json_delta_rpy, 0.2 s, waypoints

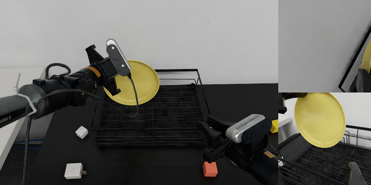R 284 -111 262, 84 51 -19, 49 -86 -11, 28. L 481 120 300, 85 -31 -42, -52 -43 -73, 3. Camera 13 40 679, 68 2 -73, -2 -100 -4

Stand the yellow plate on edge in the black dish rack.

{"right": {"position": {"x": -2.4, "y": -5.1, "z": 7.5}, "rotation": {"roll": -2.1, "pitch": -4.0, "yaw": 1.6}}, "left": {"position": {"x": 9.9, "y": -4.9, "z": 4.6}, "rotation": {"roll": 2.4, "pitch": -4.4, "yaw": -1.6}, "grip": 0.00}}
